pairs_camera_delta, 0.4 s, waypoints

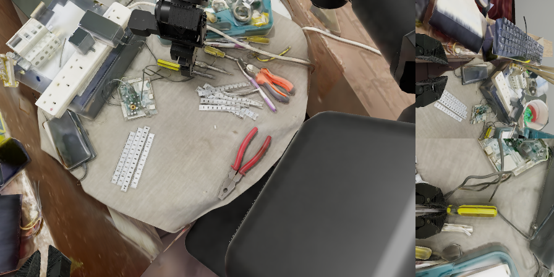R -51 -198 821, 0 20 98, 26 -95 19, 6. L -289 205 506, -31 -56 77, 91 -40 8, 22. Camera 779, 0 -20 -98

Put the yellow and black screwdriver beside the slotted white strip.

R: position x=+6 y=-1 z=-9 rotation rx=+0.0 ry=+0.0 rz=+0.1 grip=-6 | L: position x=+0 y=+0 z=+0 grip=-1
